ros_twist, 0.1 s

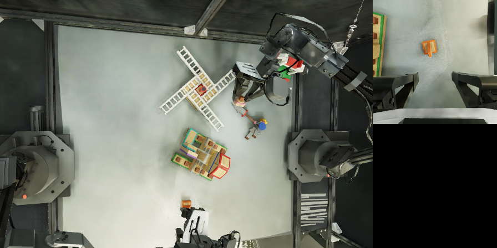R 202 -121 109, -68 20 -70, -13 -98 -15, 30. L -163 60 97, -1 3 -100, -98 21 1, 54. Camera 144 198 711, -3 -24 -97, 1 -97 24

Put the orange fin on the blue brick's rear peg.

right_twist: {linear: {x: -0.206, y: 0.111, z: 0.091}, angular: {x: 0.22, y: 1.59, z: -0.52}}
right_gripper: {position: 0.000}
left_twist: {linear: {x: 0.002, y: -0.061, z: -0.094}, angular: {x: 0.02, y: 0.01, z: 0.34}}
left_gripper: {position: 0.054}
